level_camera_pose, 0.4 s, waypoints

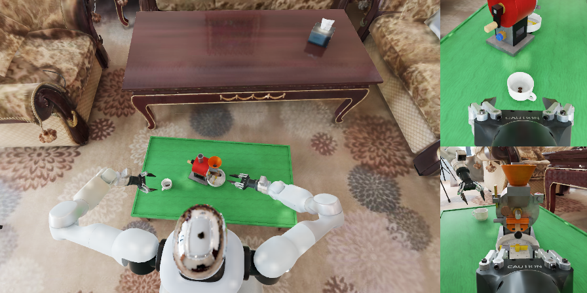R 89 1341 570, -86 35 37, 40 0 92, 35. L -352 1379 550, 69 70 18, 24 1 -97, 87. Camera 1651, 2 86 51, 100 -2 0
R522835393414535537540500592035 L412845388569570518524501403087

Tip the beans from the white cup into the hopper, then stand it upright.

R522835393414535537540500592034 L426854390569570517523501403087
